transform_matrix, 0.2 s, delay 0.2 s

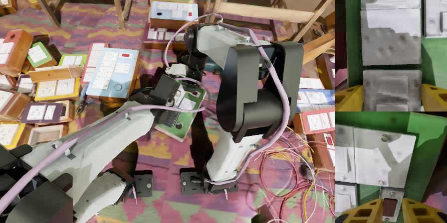R 368 -115 74, -1 -1 -100, 94 -35 -1, 20. L 256 -6 58, 35 -20 -91, -49 -87 0, 57. Camera 40 8 564, 41 -4 -91, -5 -100 2
right matrix: 0.352 0.936 -0.015 0.368 0.936 -0.352 -0.010 -0.115 -0.014 -0.010 -1.000 0.074; gripper: 0.020
left matrix: 0.797 -0.491 0.351 0.256 -0.449 -0.871 -0.199 -0.006 0.404 0.001 -0.915 0.058; gripper: 0.057

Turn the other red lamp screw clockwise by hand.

right matrix: 0.300 0.954 -0.026 0.367 0.954 -0.300 -0.011 -0.114 -0.018 -0.022 -1.000 0.058; gripper: 0.021
left gripper: 0.016
